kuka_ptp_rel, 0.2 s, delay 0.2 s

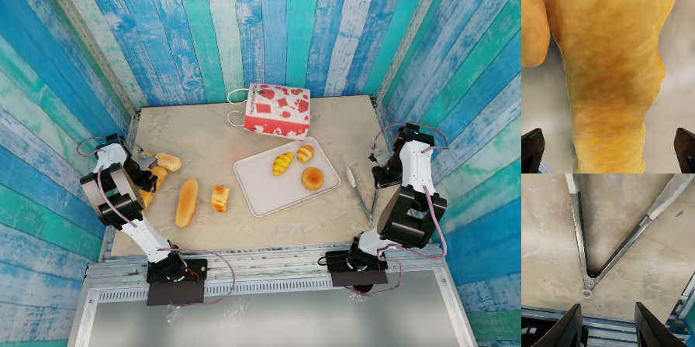R joints -25 84 69 -76 0 -37, 219 -404 136, -1 0 -100, 22 -98 -1, 34. L joints 25 107 76 -60 0 47, 305 446 59, 0 0 -100, -38 -92 0, 84. Camera -190 11 980, 49 -1 -87, -5 -100 -2

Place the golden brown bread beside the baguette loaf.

R: GRIP(33.8)
L: PTP_REL {A1 0.09, A2 -0.15, A3 -0.56, A4 0.35, A5 0.00, A6 0.10}
L: GRIP(83.8)
